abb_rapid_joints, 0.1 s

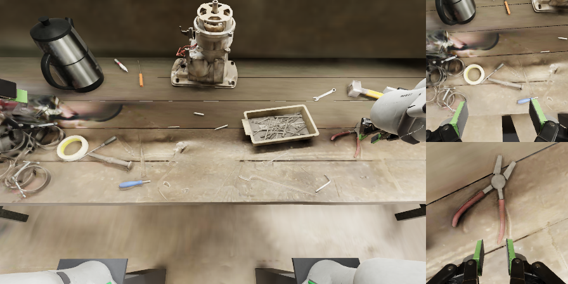R joints -17 6 -8 -146 -2 161 0, 450 -565 94, 14 -9 -99, -38 -92 3, 34. L joints 5 -64 6 -159 1 126 10, 352 405 407, 52 1 -86, -2 -100 -2, 87. Camera 78 -3 702, 50 -1 -87, 0 -100 1
T_ROB_R: MoveAbsJ [-17.2,5.6,-8.0,-146.2,-2.1,160.7,0.0], vmax, fine, tool0;
T_ROB_R: g_MoveTo 33.6;
T_ROB_L: MoveAbsJ [4.5,-63.7,6.1,-159.4,1.3,125.9,10.3], vmax, fine, tool0;
T_ROB_L: g_MoveTo 87.3;

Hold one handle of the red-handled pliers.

T_ROB_R: MoveAbsJ [-18.5,9.5,-7.4,-143.0,1.8,160.8,-4.2], vmax, fine, tool0;
T_ROB_R: g_MoveTo 34.1;
